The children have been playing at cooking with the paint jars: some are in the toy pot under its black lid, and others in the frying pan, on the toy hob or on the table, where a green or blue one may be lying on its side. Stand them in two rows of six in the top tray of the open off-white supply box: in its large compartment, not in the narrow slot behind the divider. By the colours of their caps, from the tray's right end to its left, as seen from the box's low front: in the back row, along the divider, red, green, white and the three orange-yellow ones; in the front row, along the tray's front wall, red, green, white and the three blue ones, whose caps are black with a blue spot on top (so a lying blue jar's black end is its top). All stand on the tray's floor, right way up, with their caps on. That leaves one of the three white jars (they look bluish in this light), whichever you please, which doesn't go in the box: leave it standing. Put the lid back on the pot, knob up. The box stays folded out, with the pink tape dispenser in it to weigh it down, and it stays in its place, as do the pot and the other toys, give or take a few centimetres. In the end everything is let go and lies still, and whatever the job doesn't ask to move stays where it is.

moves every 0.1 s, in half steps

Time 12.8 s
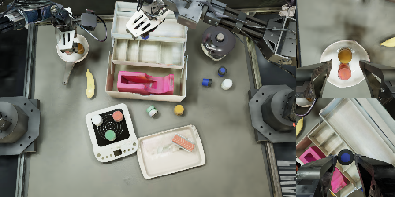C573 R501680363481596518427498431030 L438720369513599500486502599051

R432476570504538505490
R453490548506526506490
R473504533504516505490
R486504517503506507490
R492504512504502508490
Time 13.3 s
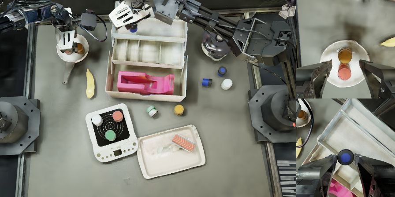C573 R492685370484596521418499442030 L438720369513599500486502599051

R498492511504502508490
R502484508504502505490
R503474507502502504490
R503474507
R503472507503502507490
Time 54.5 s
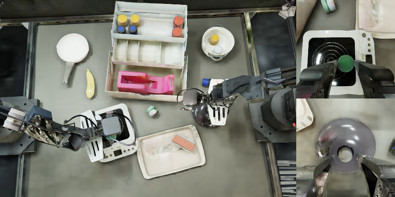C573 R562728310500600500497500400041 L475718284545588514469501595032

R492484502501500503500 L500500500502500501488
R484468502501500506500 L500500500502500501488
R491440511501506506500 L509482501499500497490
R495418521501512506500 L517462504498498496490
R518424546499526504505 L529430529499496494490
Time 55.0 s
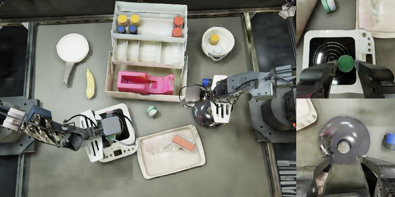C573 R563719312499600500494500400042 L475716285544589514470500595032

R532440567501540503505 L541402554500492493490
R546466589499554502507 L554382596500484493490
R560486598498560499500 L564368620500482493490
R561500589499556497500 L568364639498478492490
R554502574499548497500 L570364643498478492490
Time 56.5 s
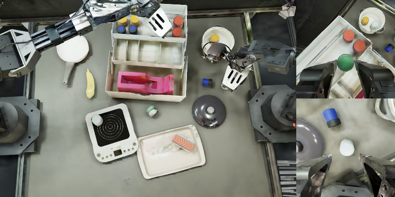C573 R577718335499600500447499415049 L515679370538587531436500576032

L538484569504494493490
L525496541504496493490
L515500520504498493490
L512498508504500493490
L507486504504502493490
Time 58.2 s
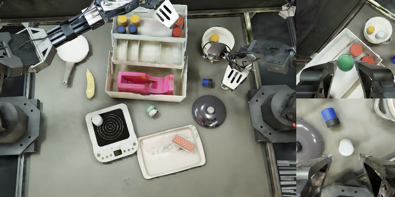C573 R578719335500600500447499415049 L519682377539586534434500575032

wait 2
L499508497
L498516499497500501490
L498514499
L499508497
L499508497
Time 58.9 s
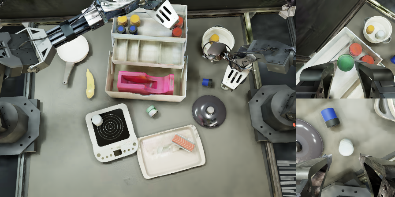C573 R578719335500600500447499415049 L519683377539586533434501575032

L500508500
R500510500 L500508500
R498522499 L500508500
R501536498 L500520500498500503490
R505546496 L502532501
R505540496 L507544504496500507490
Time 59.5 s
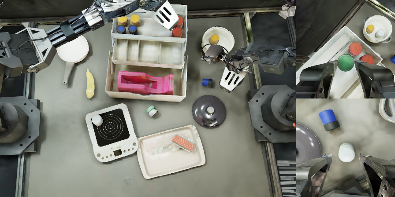C573 R577724335499600500447499415049 L519685377539586533434501575032

R507530497 L513554509494500508490
R507518497 L511550509496500507490
R508510496 L506534509498500506490
R508506496 L504520508
R508504496 L503514507
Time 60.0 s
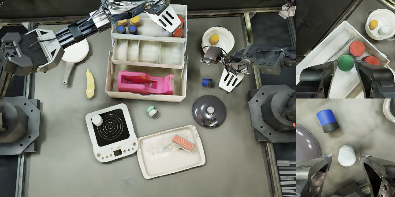C573 R577726335499600500447499415049 L520691377536588531434501575032

R508504496 L504510505500500500514
R508504496 L504510505500500500505
R504504498498500499470 L504510505
R503504499500502500470 L502510504
R503502499500502500482 L504486505501500498500
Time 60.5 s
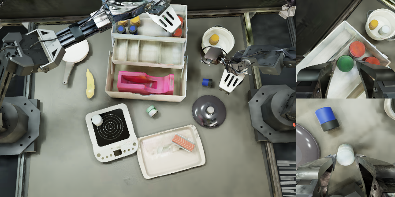C573 R577727335499600500447499415032 L521692378536588531434501575037

R503502499500500500488 L504458508502500497500
R500500500500500500488 L499440490
R500500500500500500488 L495434472501498498500
R494484506501500503490 L488446432500496500500
R489468509502500504490 L487448397499494497500
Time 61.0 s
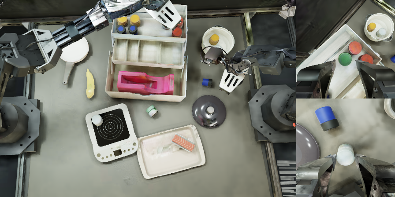C573 R578726335500600499447499415032 L519683374535588532431501572037

R486438510 L482472355500492500507
R481412511504500505490 L478496336499492502507
R468388519 L472504330499492502509
R454376525 L467508333499492504505
R430368540 L465518337499490504500
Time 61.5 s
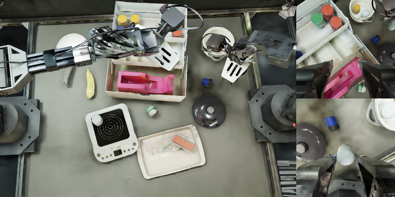C573 R574707338499600500446500416032 L515682339532589534424502565047

R412366552 L467530338499490504500
R398372559501500503490 L469554352501492503500
R392376560 L471574367502492504500
R388398562 L476590407502494504500
R387416561 L481598439
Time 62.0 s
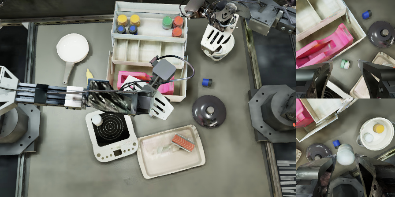C573 R553684352500600500445500416032 L511694311529589536420503560047

R386442563 L487606472
R386460563 L491616492
R386472563501498506490 L491610496
R387474561503498507490 L491600499
R388474562504500508490 L491576499
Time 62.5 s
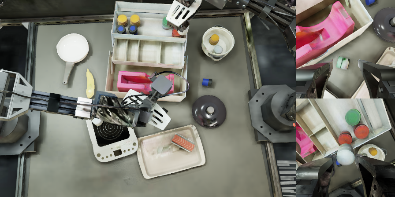C573 R530680367500600500445500416032 L511713308530588536420503560047

R391474562503500507490 L489558498
R405474552503500507490 L488538499
R421476543503500507490 L488526499
R443484527504498508490 L488520499
R464496514504498508490 L487520498
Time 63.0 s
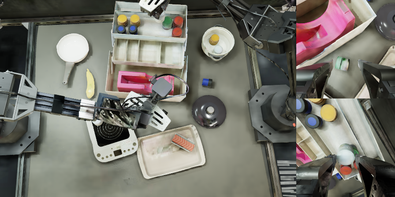C573 R514682377499600500445500416032 L511717308530588536420502560047

R479500505504498508490 L487520498
R486500500504500508490 L490514501
R492492497504500505490 L494506501
R496484495 L496504499
R496478495
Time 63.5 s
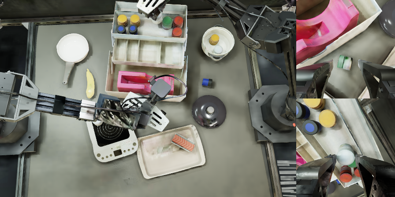C573 R512685378498600501445500416032 L510718309528589536420501560047

R496478495
R494476494
R496476495
R496478495
R496478495
R496478495
R498480496
R497484498
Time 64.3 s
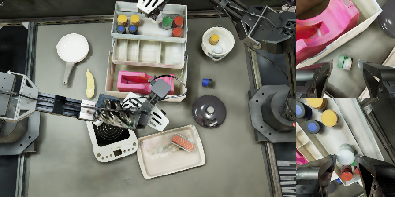C573 R512683378497600501445500416032 L510719309528589536420501560047

R499492502
hold
hold
hold
R501508503498498499490 L500510500
R498516506 L501518498498504499500
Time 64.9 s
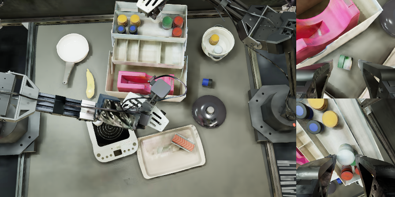C573 R512683378497600502445500416032 L509719309528589536420501560047

R499514504 L501534498
R501514506 L501544498
R501514506 L502546501
R501514506 L502544501
R502516504 L502532501
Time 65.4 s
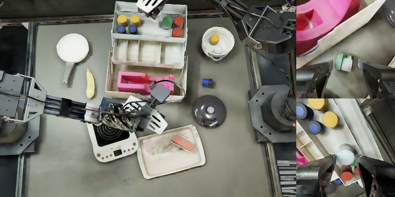C573 R511683378496600502446500416032 L510728308529589535421501561047

R502516504 L502520501
R501528503 L502510501
R501542503496500495490 L501506503
R509550501494500494490
R516556501494500491490
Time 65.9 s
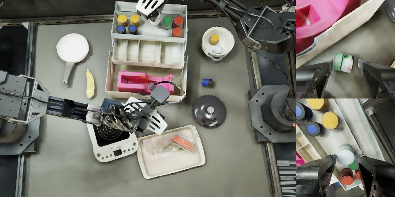C573 R511687378497600501446499416032 L510730308529589535421501562047

R515550503496502492490 L501500503500500500473
R512538503496502495490 L501504503500500500473
R508526503 L501502503500500500483
R508518503 L501502503500500500487
R508514503498500496514 L500502500500500500487
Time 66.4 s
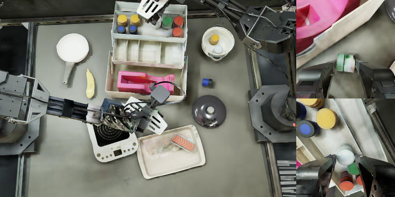C573 R512691378498600500446499416034 L510730308529589535421501562034

R508514503 L499502502500500500487
R508514503 L506480499
R508514503498502496492 L511462495499500497490
R505494503500502500491 L503432471496508499490
R499470504502502501494 L494402448493516503490
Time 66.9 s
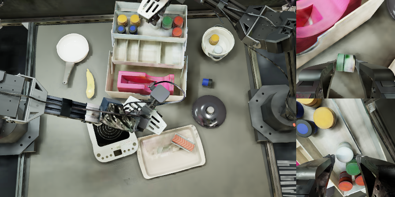C573 R512691378499600499446499416037 L508727307526590534422499563034

R501446503 L481394410490528508490
R498426503 L469404378487536513490
R507442500503502502500 L459434360483540518490
R517462497503506502500 L456456355482540519490
R556478489507518504500 L454470356482542519490
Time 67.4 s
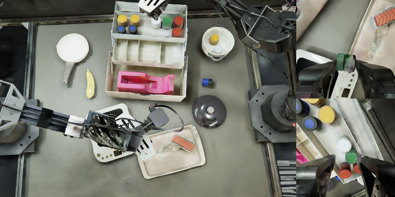C573 R515684377500600499445500417036 L498716282517597518442495581034

R593482480509528508500 L453476358482542519490
R633484478512540511504 L454474356482542519490
R657492478515548510500 L456472357482540519490
R657496485517554511506 L460484372483536518490
R649504494517554511500 L465496390486532514490
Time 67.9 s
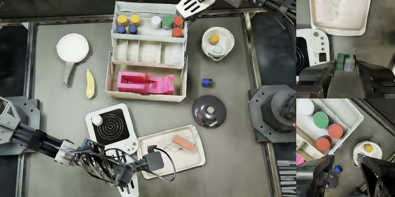C573 R544682373495599509420502440042 L488714255504600504468498595034

R629522512517554511500 L480520426489522509490
R614538524517552511500 L489538452492514504490
R591564532516548508500 L499538473496506499490
R576582537514544507500 L498532484
R550596529511532505500 L497518491
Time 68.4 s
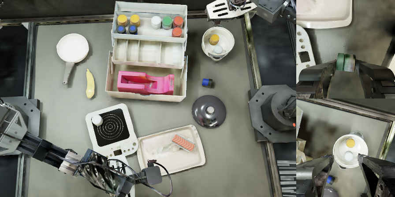C573 R566694378493597523404500473043 L486721248501600500475500597034

R533598522507522504500 L497506491
R517594511503510502500 L497500491
R508590506 L497498491
R503570499 L498498492
R502550501 L498498492
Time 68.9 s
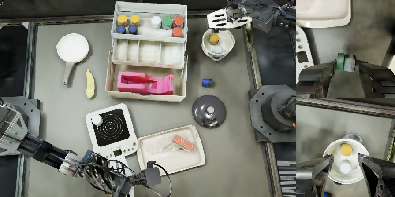C573 R569710381493596526402498479043 L485722247501600500475501597034

R503530499 L499498497
R503520499
R503514499
R503512499
R504512498
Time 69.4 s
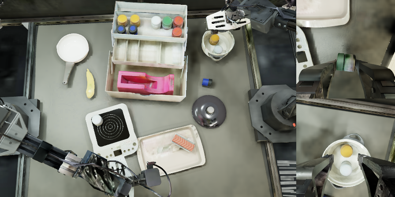C573 R569712381493596526402498479043 L485722247501600499476501597034

R504512498
R503508499
R502504501
hold
hold
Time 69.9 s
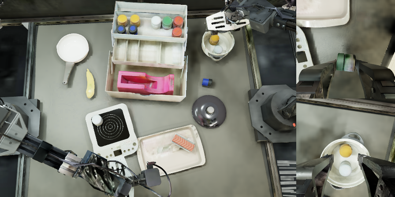C573 R569713381494597525402499480043 L485722247501600499476501597034

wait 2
R498512499 L499510497
R498522499 L500522500
R498538499 L500536500
R498548499 L499546502
R498550499 L499540502
